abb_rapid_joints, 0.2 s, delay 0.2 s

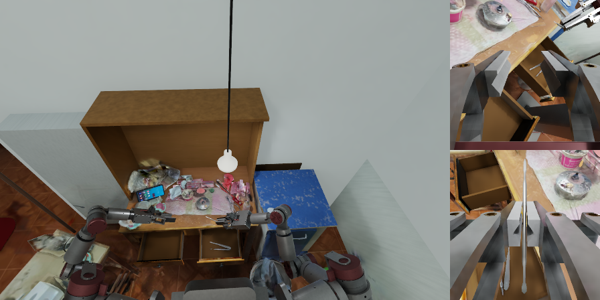R joints 130 -96 -83 -92 36 96 -40, 398 -7 110, 26 73 -63, 94 -35 -2, 5. L joints 52 54 -78 -105 -80 82 -11, 408 245 160, 18 -76 -62, -70 -55 46, 35. Camera -90 -4 1200, 68 -4 -73, -5 -100 1
T_ROB_R: MoveAbsJ [130.5,-96.3,-82.9,-91.7,35.8,96.4,-40.2], vmax, fine, tool0;
T_ROB_R: g_MoveTo 4.9;
T_ROB_L: MoveAbsJ [51.6,53.7,-77.7,-105.1,-80.3,82.0,-10.9], vmax, fine, tool0;
T_ROB_L: g_MoveTo 35.4;

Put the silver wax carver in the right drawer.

T_ROB_R: MoveAbsJ [122.9,-100.4,-97.2,-79.9,20.2,87.9,-39.1], vmax, fine, tool0;
T_ROB_R: g_MoveTo 0.0;
T_ROB_L: g_MoveTo 36.5;
